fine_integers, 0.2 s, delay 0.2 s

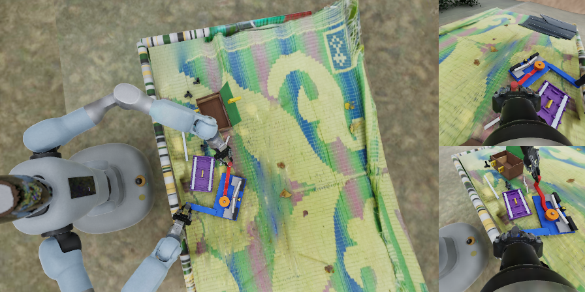R 436 -199 72, 26 43 -87, 83 -55 -2, 27. L 693 -39 74, 25 -59 -77, -90 -43 4, 24. Camera 634 -57 1429, 2 9 -100, 97 -22 0
43612,-19884,7163,-24765,-13166,-6426,2722,69345,-3917,7435,22330,-13848,7800,2427

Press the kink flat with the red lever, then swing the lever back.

43612,-19884,7163,-24765,-13166,-6426,1444,67004,-3349,7519,22610,-13475,7928,1202
